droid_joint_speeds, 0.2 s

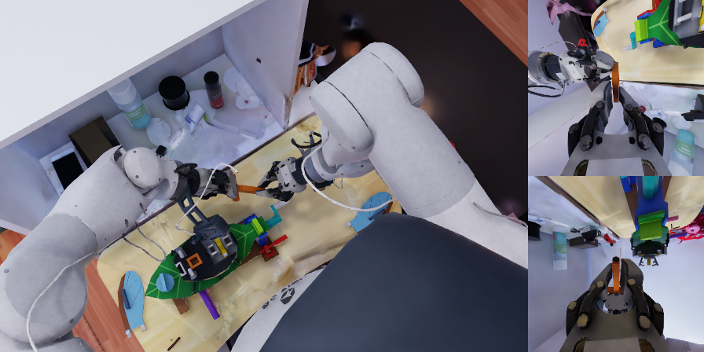R joints 22 -98 -104 -115 -154 7 59, 354 -108 190, 28 68 -68, -92 40 3, 12. L joints -10 -84 52 -74 100 16 42, 381 -49 249, -29 -61 -74, 28 68 -67, 10. Camera 131 39 1150, 25 -17 -95, -57 -82 0

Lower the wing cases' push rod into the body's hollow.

[0.00, 0.00, 0.00, 0.00, 0.00, 0.00, 0.01, 0.81, -0.01, 0.01, 0.00, -0.01, -0.01, -0.01, -0.01, 1.00]
